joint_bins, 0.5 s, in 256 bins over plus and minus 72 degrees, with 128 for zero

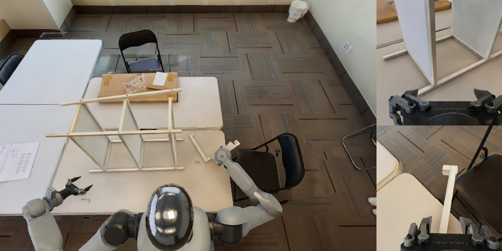R joints -41 44 -6 110 112 -8 87, 518 -328 98, 48 -26 -84, -68 -71 -16, 51. L joints 117 -46 -91 -86 -27 12 75, 298 576 150, 69 -42 -59, -51 -86 2, 102. Camera -97 -46 1387, 55 -1 -84, -1 -100 1

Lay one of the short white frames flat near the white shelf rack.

162 128 89 118 147 153 127 124 128 128 128 128 128 128 128 255
